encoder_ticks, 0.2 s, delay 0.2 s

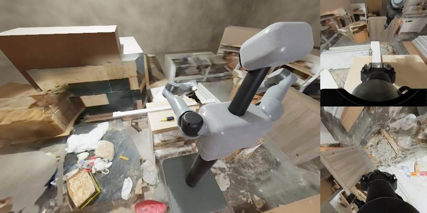R joints 56 34 -146 72 -35 23 -33, 447 -721 -32, 9 -54 -84, 47 76 -44, 2. L joints 156 87 -92 -54 -72 11 36, 559 -211 15, 1 -71 -71, -100 -1 -1, 44. Camera -317 438 867, 72 -15 -68, -20 -98 1
2686,2440,382,2868,1652,2307,1669,2,3817,3033,1003,1436,1226,2173,2456,44

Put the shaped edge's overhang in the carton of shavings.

2541,2420,406,2735,1658,2276,1726,0,3819,3039,1003,1448,1226,2179,2458,0
